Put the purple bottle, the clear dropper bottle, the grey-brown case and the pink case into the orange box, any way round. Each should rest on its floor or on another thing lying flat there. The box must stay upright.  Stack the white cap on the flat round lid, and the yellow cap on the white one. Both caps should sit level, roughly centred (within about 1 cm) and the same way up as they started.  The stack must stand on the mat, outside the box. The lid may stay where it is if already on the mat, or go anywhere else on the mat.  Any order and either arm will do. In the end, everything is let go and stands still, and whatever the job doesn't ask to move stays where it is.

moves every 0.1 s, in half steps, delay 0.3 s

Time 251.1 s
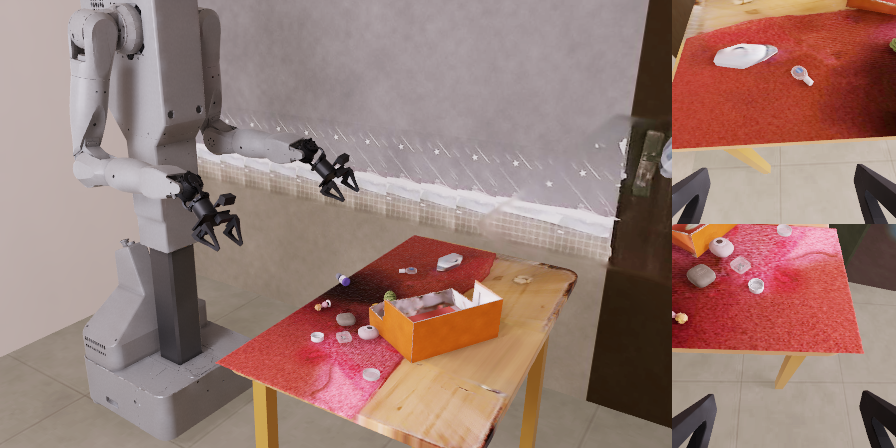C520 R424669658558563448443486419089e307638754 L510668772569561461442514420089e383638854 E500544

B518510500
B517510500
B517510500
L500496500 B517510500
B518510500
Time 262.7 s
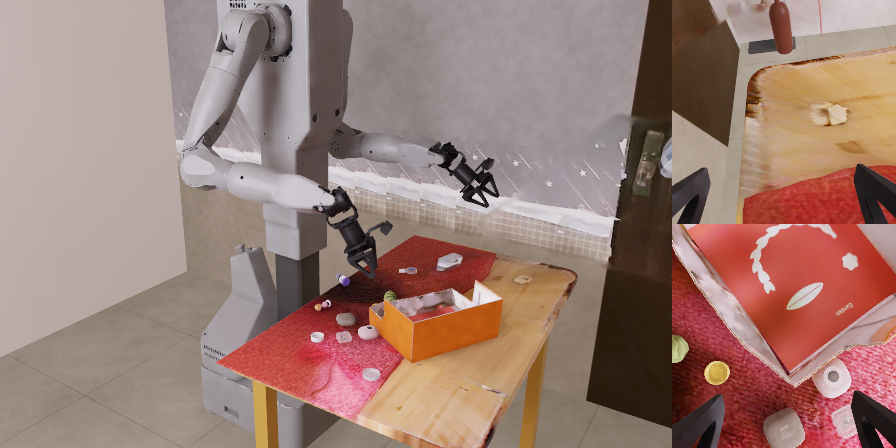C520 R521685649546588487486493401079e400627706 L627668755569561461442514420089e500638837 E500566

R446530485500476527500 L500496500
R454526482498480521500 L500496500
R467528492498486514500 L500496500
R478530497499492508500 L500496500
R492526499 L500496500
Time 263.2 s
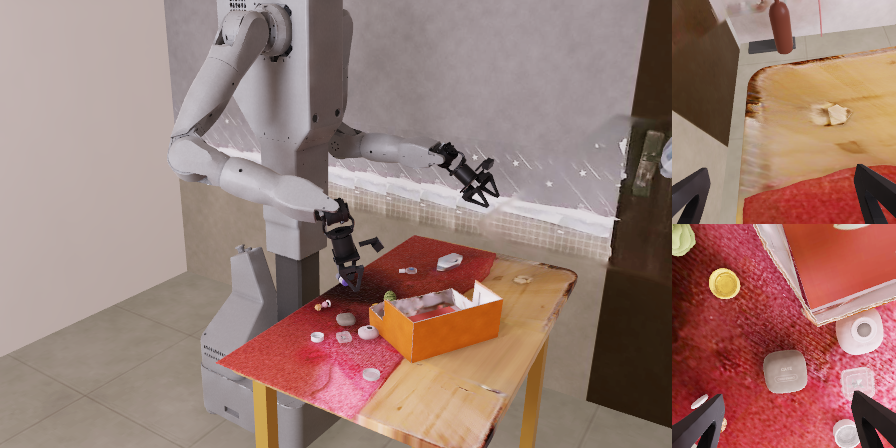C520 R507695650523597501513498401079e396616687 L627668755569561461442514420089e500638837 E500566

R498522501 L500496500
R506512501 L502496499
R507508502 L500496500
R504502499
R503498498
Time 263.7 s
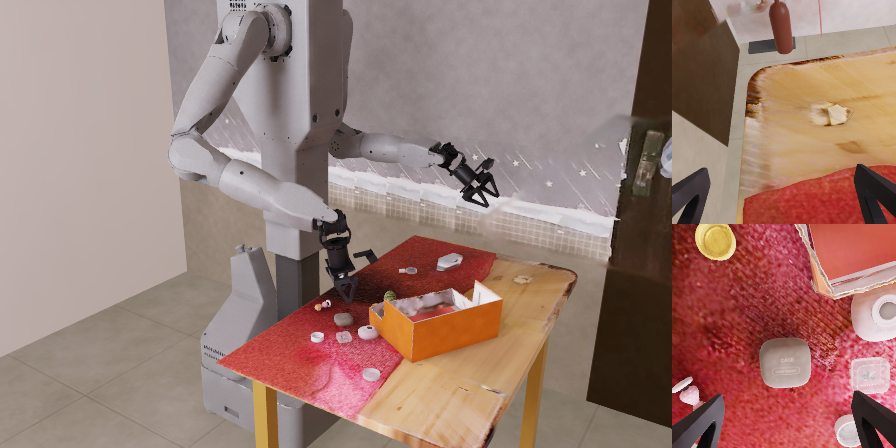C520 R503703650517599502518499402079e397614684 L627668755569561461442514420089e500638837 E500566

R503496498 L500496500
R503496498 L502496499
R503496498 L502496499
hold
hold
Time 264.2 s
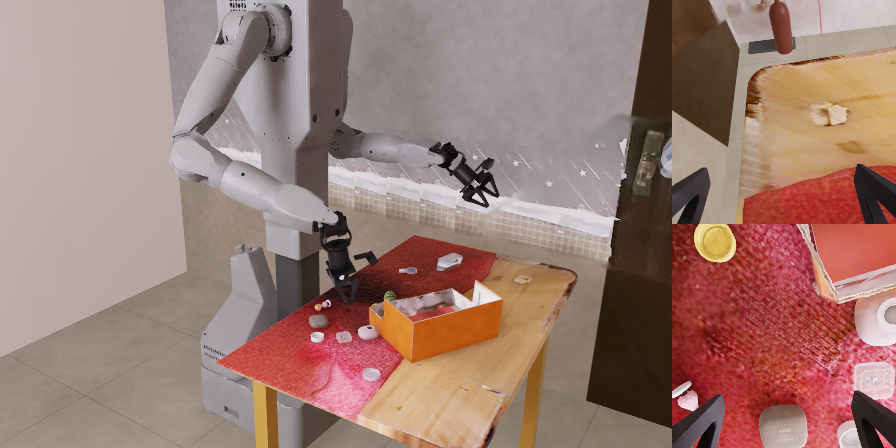C520 R503704650517599502518499402079e397615685 L627668755569561461442514420089e500638837 E500566

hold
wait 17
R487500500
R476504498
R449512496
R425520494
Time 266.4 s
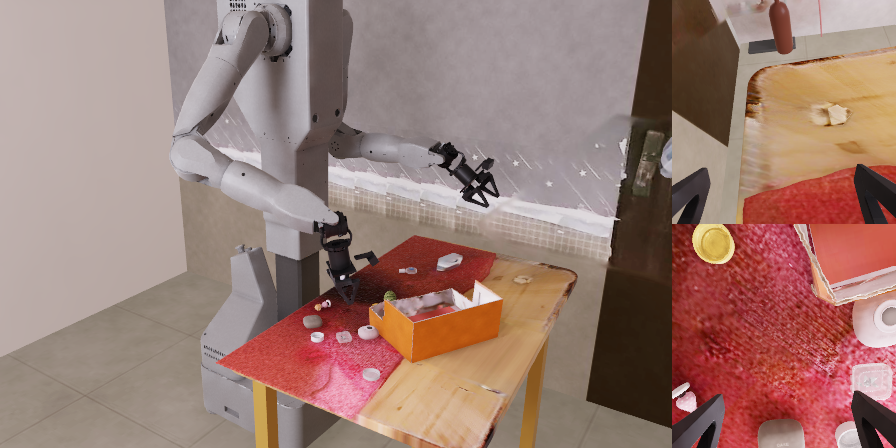C520 R503704649517598502519499402079e397615685 L627668755569561461442514420089e500638837 E500566

R441516495
R442520496
R441522492
R446520495
R444530499
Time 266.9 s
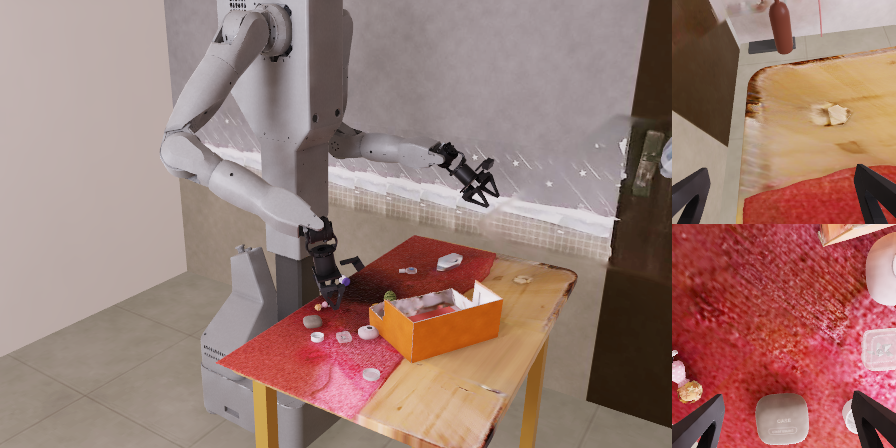C520 R493708648517599502519498402079e390613686 L627668755569561461442514420089e500638837 E500566

R456528498
R465524497
R474522499
R483520500 L500496500
R487518500
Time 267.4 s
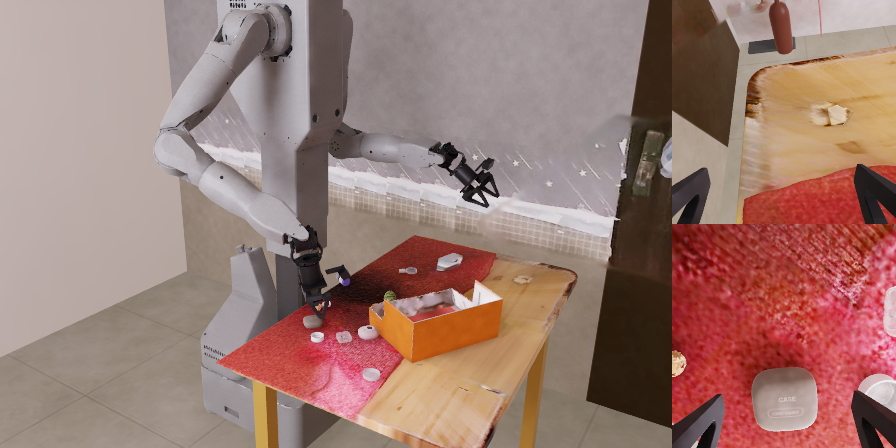C520 R483714647518598502519498402079e386612688 L627668755569561461442514420089e500638837 E500566

R492512503
R497510502
R497510502 L500496500
R497514502
R500510503
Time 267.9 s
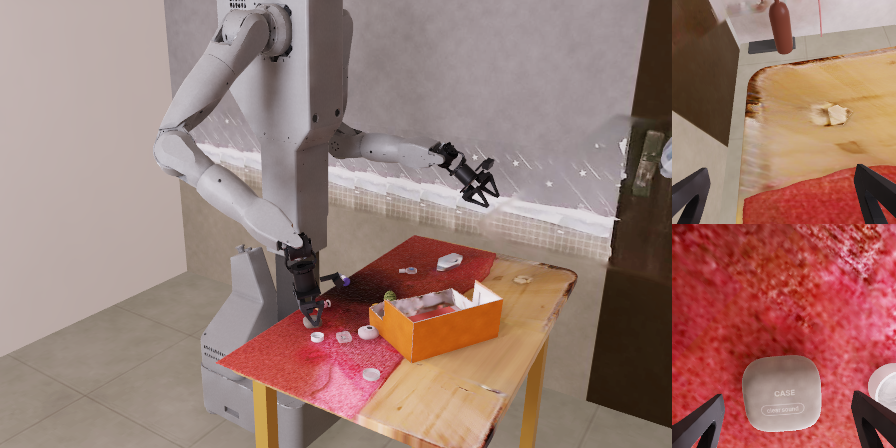C520 R480718645517598502519498402079e386613689 L627668755569561461442514420089e500638837 E500566

R503506500 L500496500
hold
hold
R502496499 L500496500
L500496500
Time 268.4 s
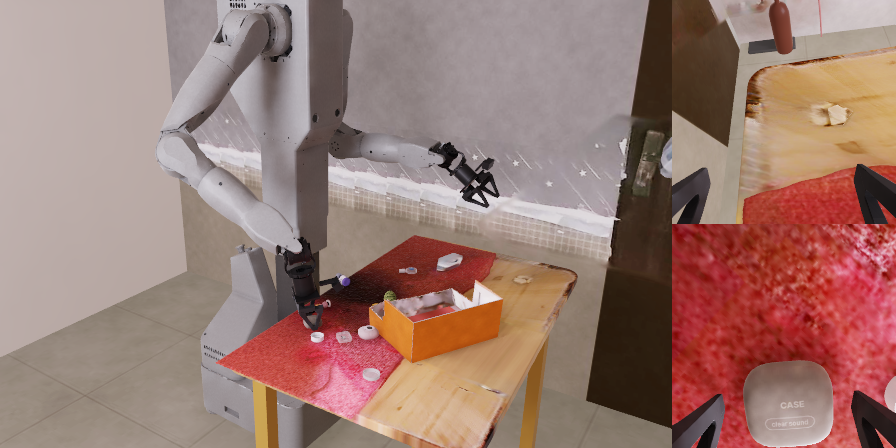C520 R479722646517599502518499402079e387614690 L627668755569561461442514420089e500638837 E500566

L500496500
L500496500
L500496500
L500496500
L500496500
L500496500
hold
L500496500
hold
L500496500
L500496500
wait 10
R498496501501500502495
R498496501501500502495
R499496498500500500492
R500496497500500500492
R498496497500500500492
R499496498500500500492
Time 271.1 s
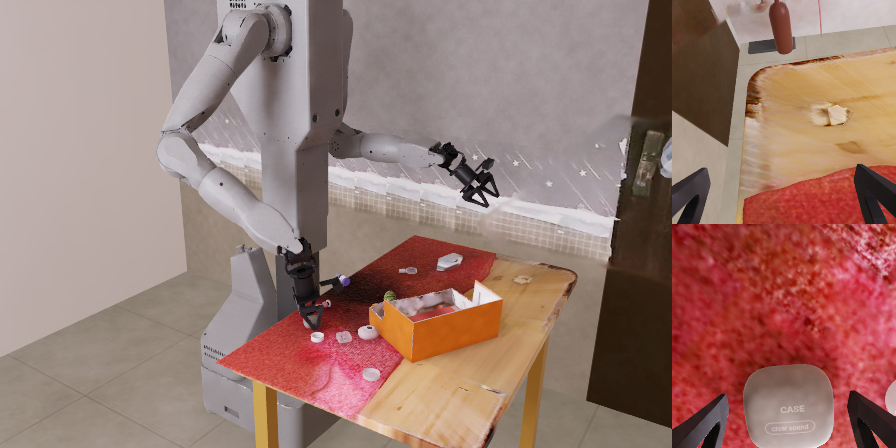C520 R480722646517599502519499402073e387614690 L627668755569561461442514420089e500638837 E500566

R499496498500500500492 L500496500
R499496498500500500492
R499496498500500500492
R499494498500500500492
R499496498500500500492
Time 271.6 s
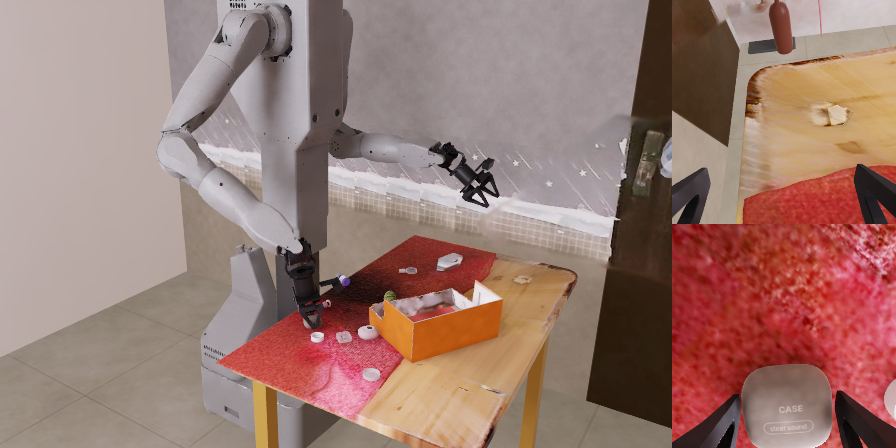C520 R479722646517599502519499402057e387614690 L627668755569561461442514420089e500638837 E500566

R500496500500500500492 L500496500
R500496500500500500495
R500496500500500500495 L500496500
R500482500500500500506 L500496497
R500468500
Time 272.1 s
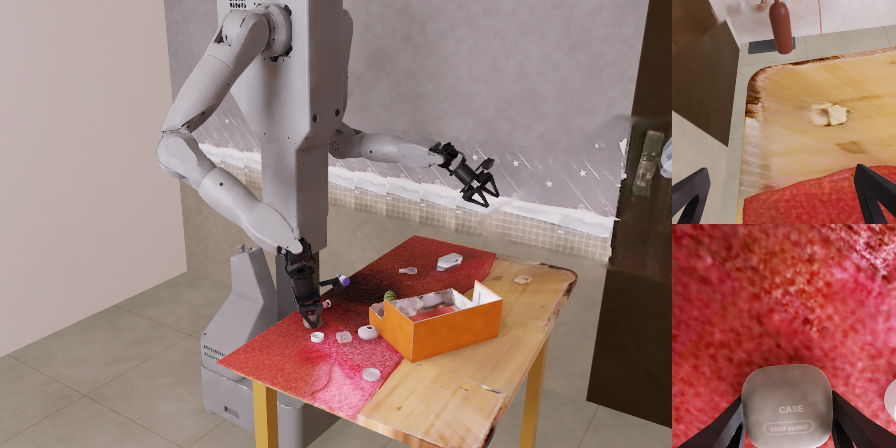C520 R480722646517599502519499402050e387614690 L627668755569561461442514420089e500638837 E500566

R508440501
R511418494
R536406491
R557406492
R583424490
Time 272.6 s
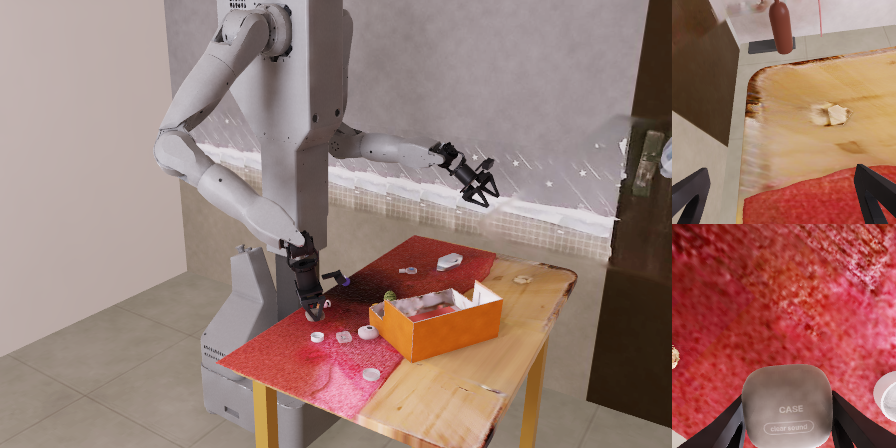C520 R482715647517598503519499402050e386612688 L627668755569561461442514420089e500638837 E500566

R603440490
R610462490
R610476490
R612484488
R613488490
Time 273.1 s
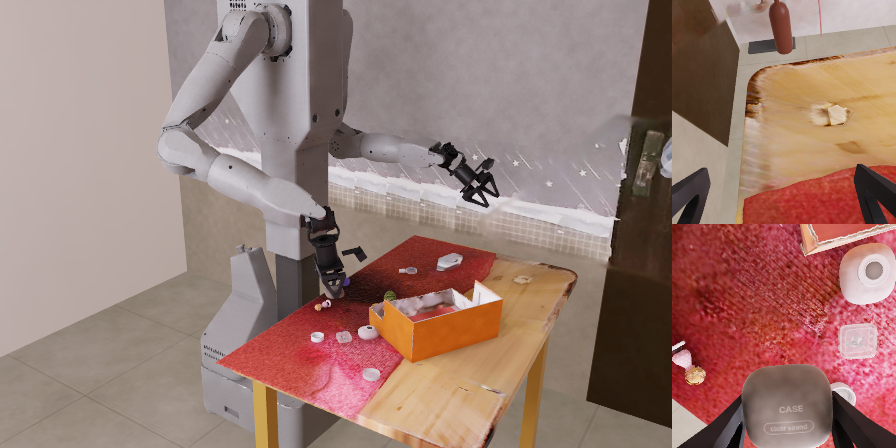C520 R497698645516599503519499402050e392610682 L627668755569561461442514420089e500638837 E500566

R617494489
R620500490
R618516491
R615528493
R593544497
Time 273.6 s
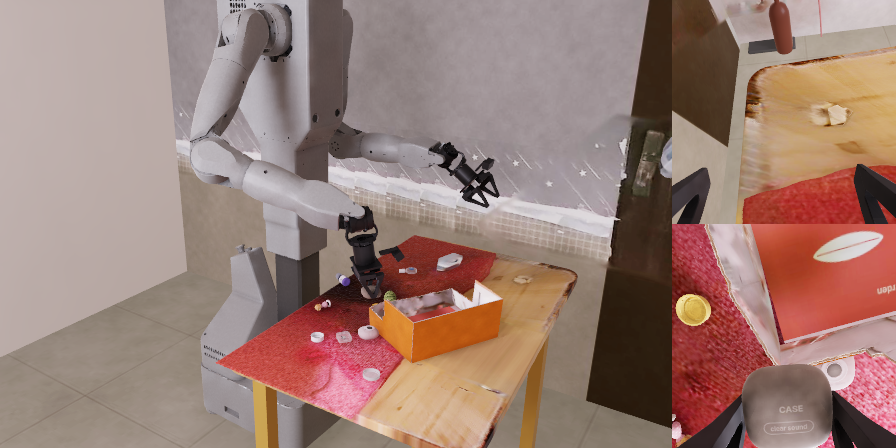C520 R522698643516599502519499402050e415616680 L627668755569561461442514420089e500638837 E500566

R573554500
R545554503
R526550505e559508531
R511540502e540506527
R505534504
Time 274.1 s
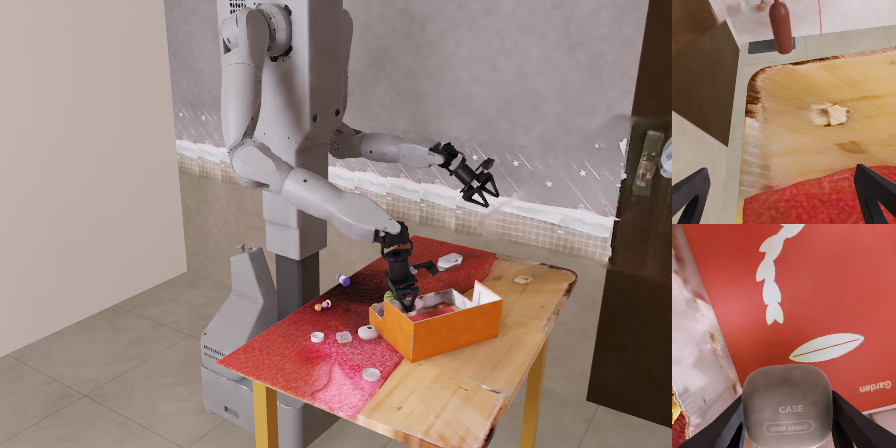C520 R544709642517598503519499402050e441620684 L627668755569561461442514420089e500638837 E500566

R505522504 L501496502
R506512498
R505506496
R505502496
R504498499
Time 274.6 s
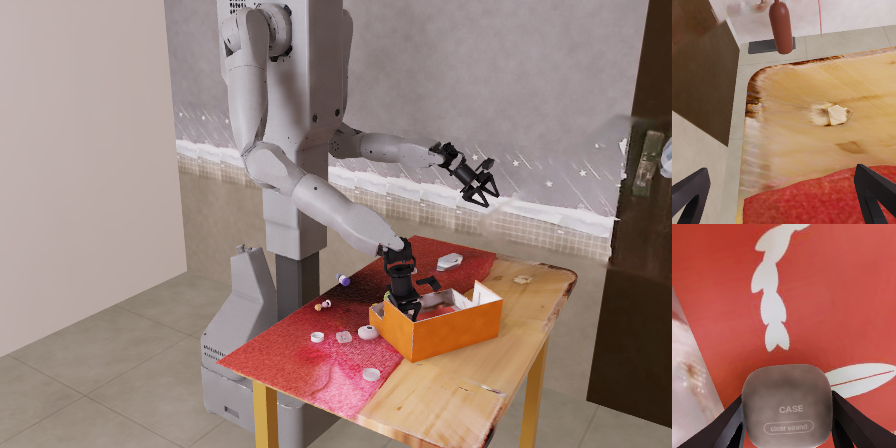C520 R545720642516599503519500402050e449621689 L627668755569561461442514420089e500638837 E500566

R503494498
R503494498
R503494498
R502494496
R503494498
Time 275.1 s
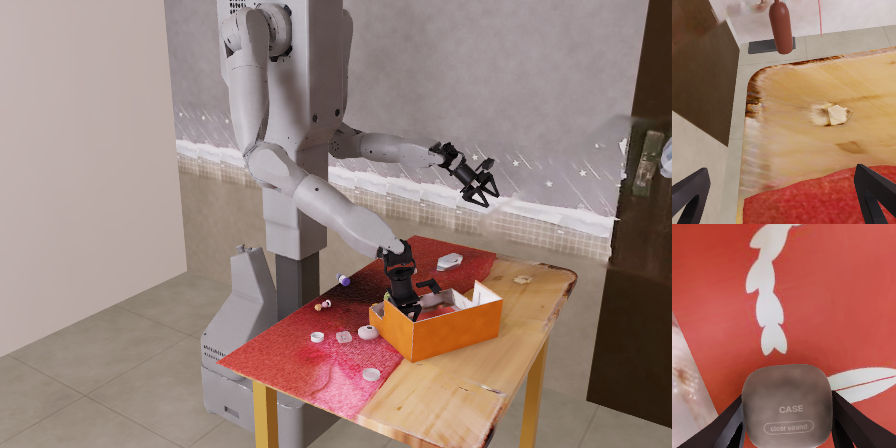C520 R545721642516599503519500402050e451621689 L627668755569561461442514420089e500638837 E500566

R503494498
R503494498
R502496499
R502496499
R501496502
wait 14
R500496500501500502517
R500496500501500502517
R502496499500500500511
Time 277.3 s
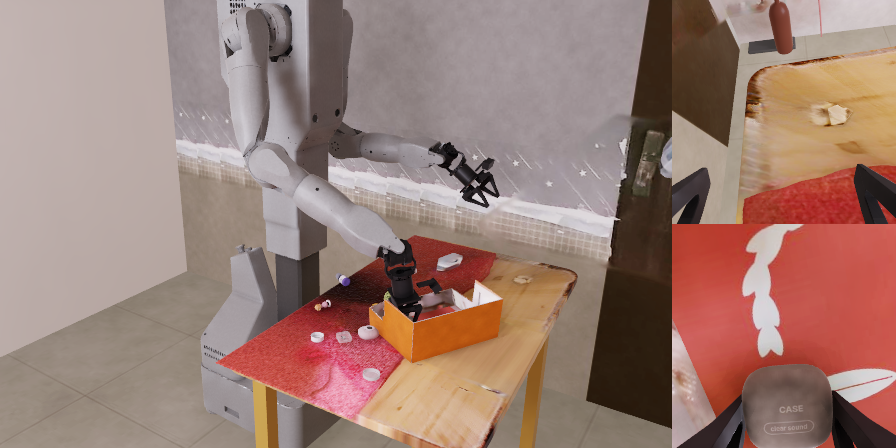C520 R546721642517599503519499402050e451621689 L627668755569561461442514420089e500638837 E500566

R502494499
hold
R501496502
hold
R500484500
R501472502
R498442501502498496513
R491420494501498492513
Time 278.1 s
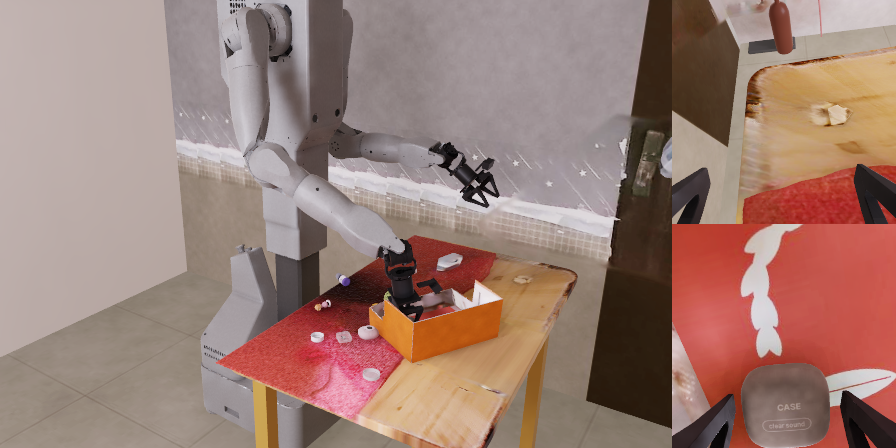C520 R546721642517599503519499402065e450621689 L627668755569561461442514420089e500638837 E500566

R468402484502496486508
R454392479504492482500
R427402470506490478500
R414414462507490472500
R389448459507490472500
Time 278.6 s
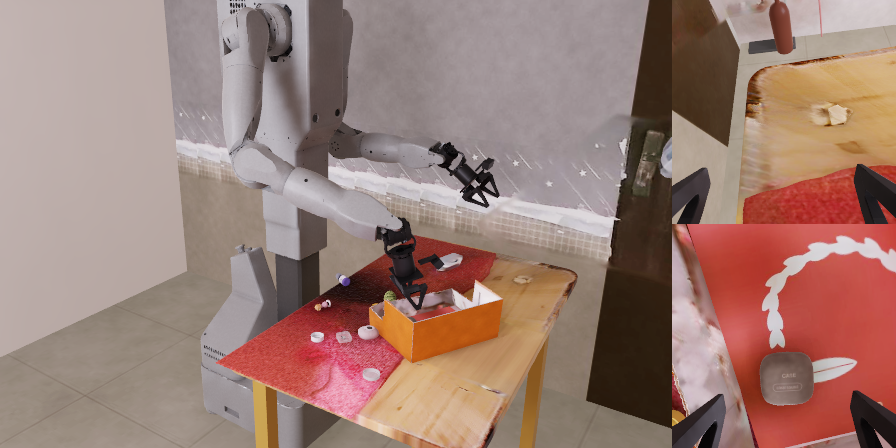C520 R547702642526596505522500402078e438620685 L627668755569561461442514420089e500638837 E500566

R376476461508488474500
R368506464511488474500
R368526464512488476500
R393554471511490482500
R419568479508492484500
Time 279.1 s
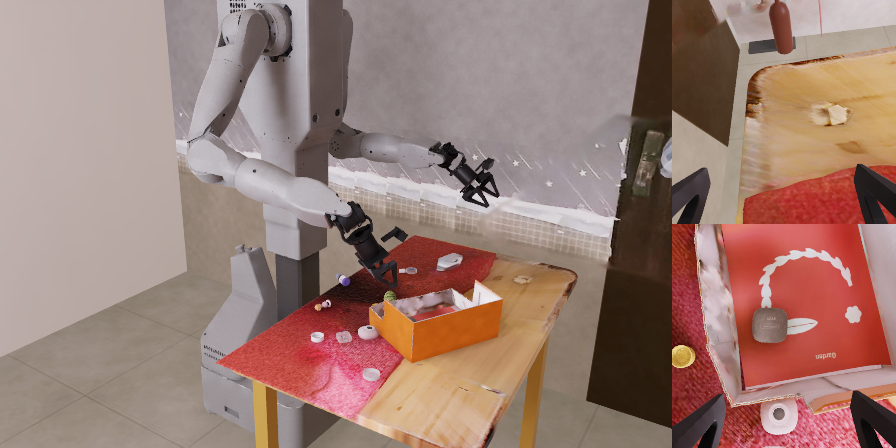C520 R528684631551585514530498405078e411615679 L627668755569561461442514420089e500638837 E500566

R463572498508494487500
R494566509507496490500
R515554514505498494500
R528536514504498495500
R526522508
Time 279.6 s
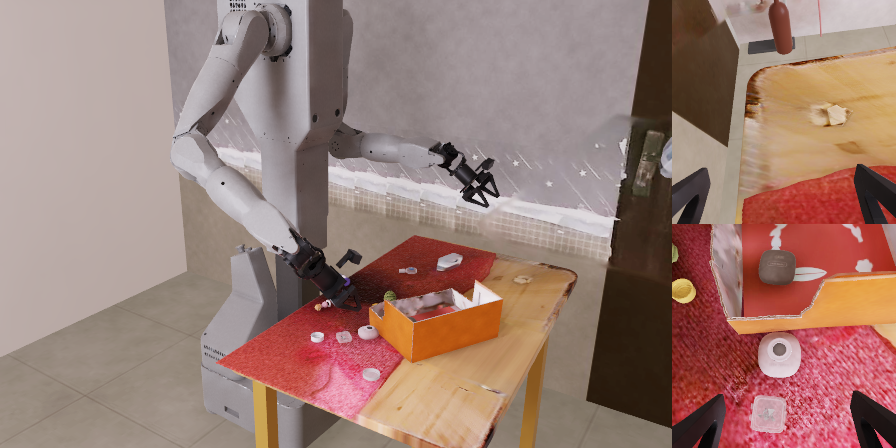C520 R507698624562575523537499407078e401614682 L627668755569561461442514420089e500638837 E500566

R519516505
R511512504
R508508504
R506502501
R504496499
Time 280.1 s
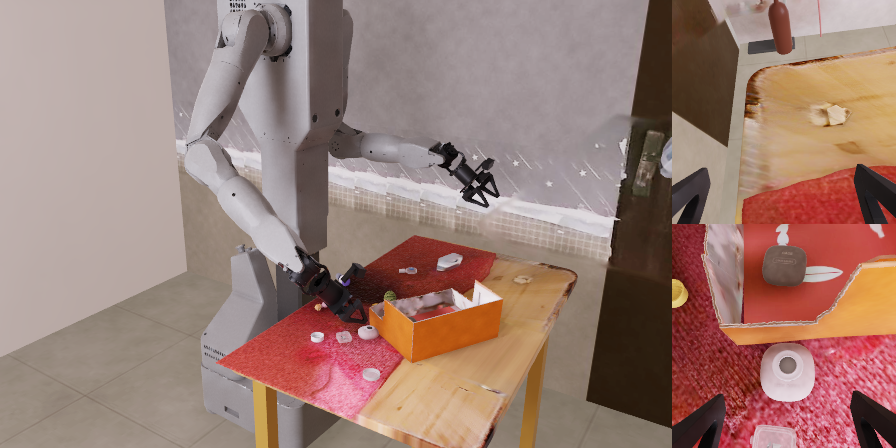C520 R511707628565572526537500407078e409618684 L627668755569561461442514420089e500638837 E500566

R503496500
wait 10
R499496498
hold
hold
hold
hold
hold
R500496500
hold
hold
hold
hold
hold
R504508502
R508518504
R518530507
R524534512
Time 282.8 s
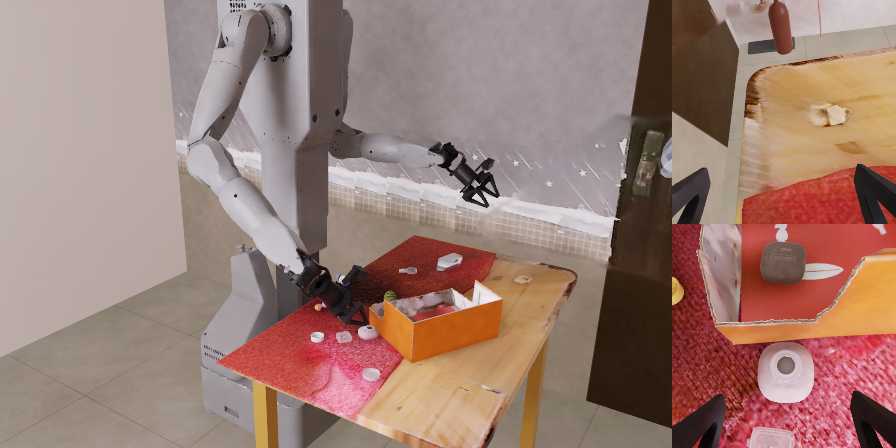C520 R512708627564572526538500407078e411619684 L627668755569561461442514420089e500638837 E500566

R522524509
R519516505
R517514502
R514514502
R511508502
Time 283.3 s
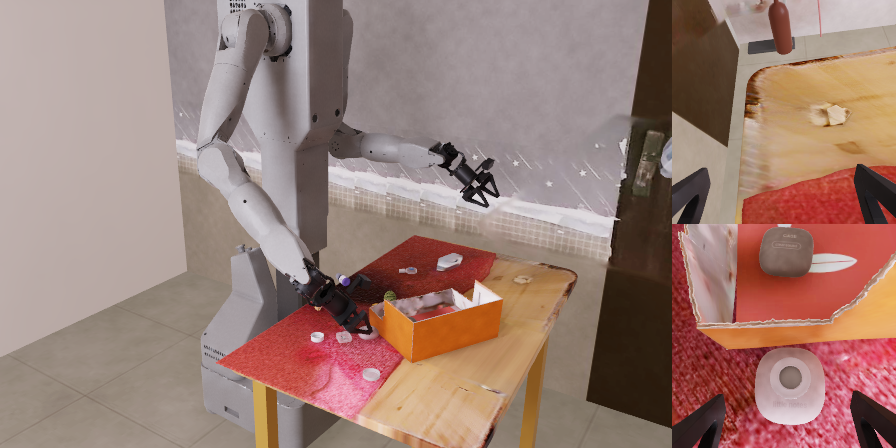C520 R515715630564572527538500408078e418621685 L627668755569561461442514420089e500638837 E500566

R508506501
R509508506
R511510504
R510504503
R508502501
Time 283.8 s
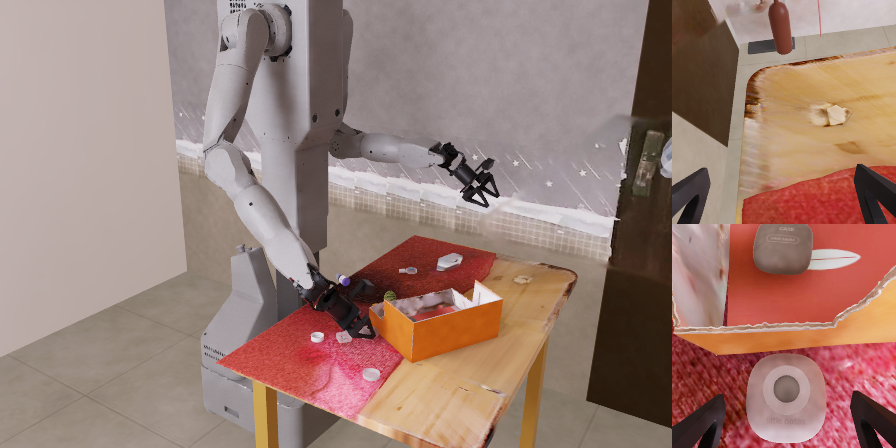C520 R517719630564572526538500407078e423621686 L627668755569561461442514420089e500638837 E500566

R506502501
R504502499
hold
hold
R501496502
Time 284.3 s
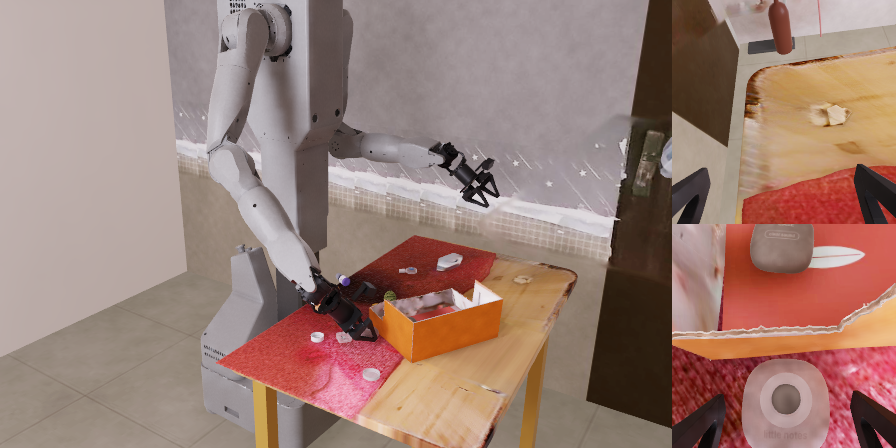C520 R518721630564572526538500407078e425622686 L627668755569561461442514420089e500638837 E500566

R501496502
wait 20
R500496500500500500495
R499496498500500500495
R500496500500500500492
R499498498498500501492
R499498498500500500492
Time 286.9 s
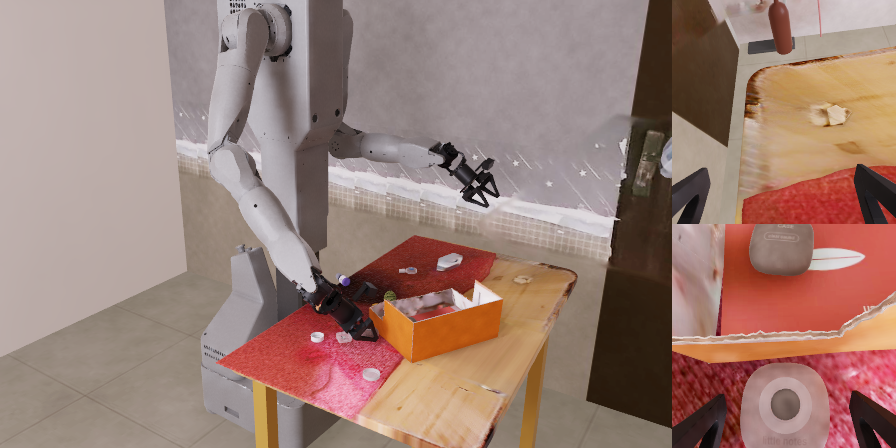C520 R519721630565572526538500407075e426622686 L627668755569561461442514420089e500638837 E500566

R497498500500500500492
R498496501500500500492
R498496501501500502492
R498496501501500502492
R498498501500500500492
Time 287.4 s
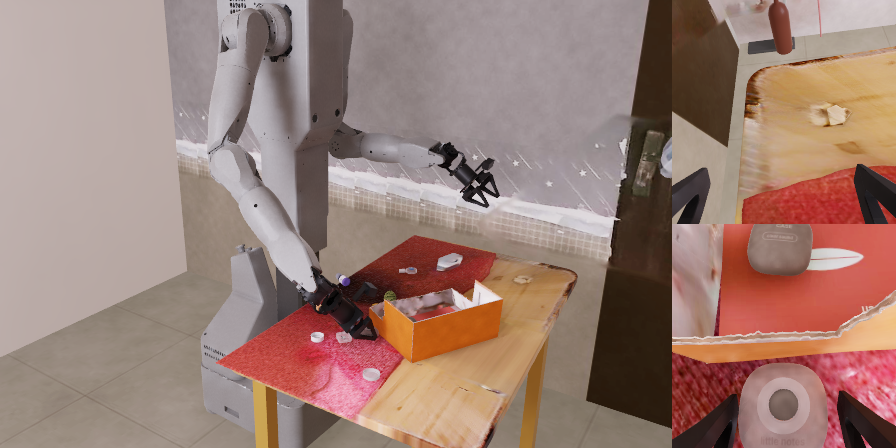C520 R519721630565572526538499407059e426622686 L627668755569561461442514420089e500638837 E500566

R498498501500500500492
R498498501500500500492
R498498501500500500495
R498498501501500502495
R494488499501500502506
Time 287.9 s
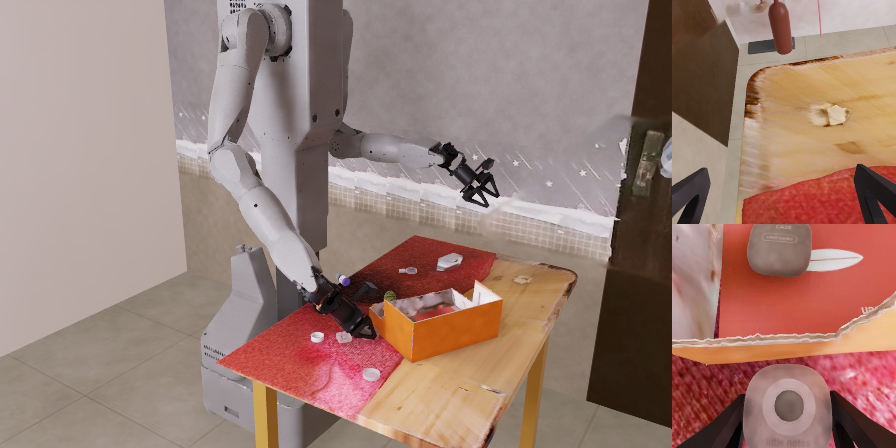C520 R519721630564572526537499407050e426622686 L627668755569561461442514420089e500638837 E500566

R490476497
R481450495
R468430484500504500500
R463406475500508500500
R463392478498510501500
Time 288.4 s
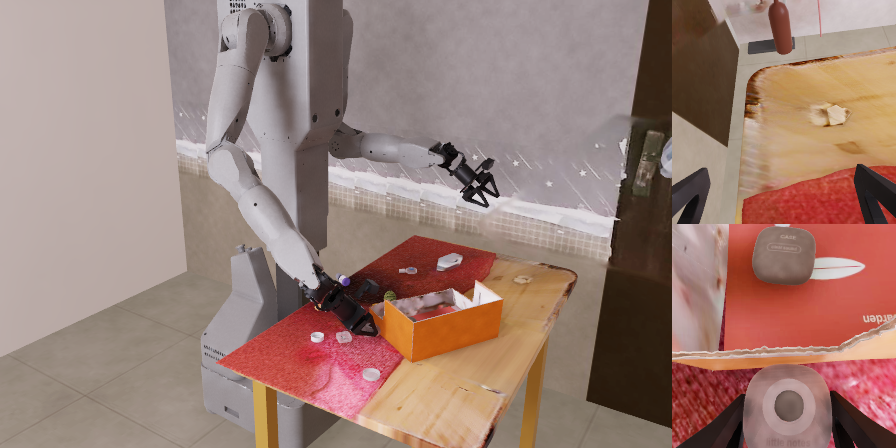C520 R520718631564572526538500408050e423621686 L627668755569561461442514420089e500638837 E500566

R496388491498512501500
R526390501501516502500
R572418516500518500500
R609438530500518497500
R633468539503518498500
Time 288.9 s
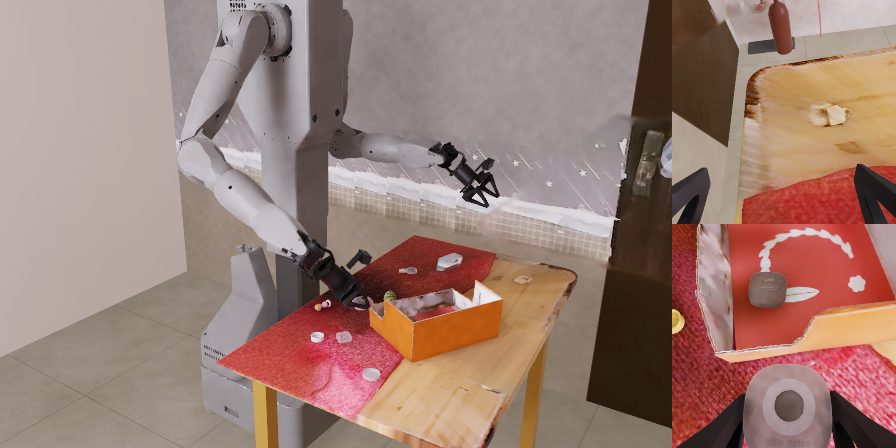C520 R515694626566573519528500404050e406617684 L627668755569561461442514420089e500638837 E500566

R645484545503518498500
R650492542500520497500
R646500537500520497500
R632524538502518496500
R623542539502518496500
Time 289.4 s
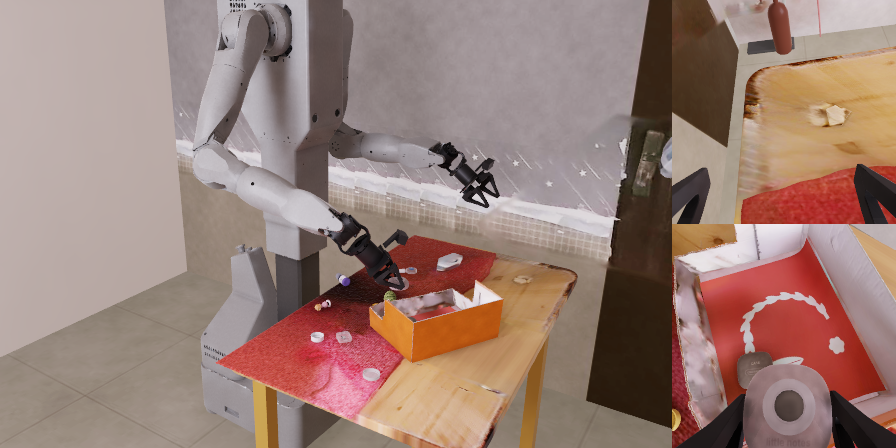C520 R541685631568573507510499401050e417622689 L627668754569561460441514420089e500638837 E500566

R606568540502516499500
R593584542502514499500
R569586535503512498500
R552584528504510499500
R535566519503506500500
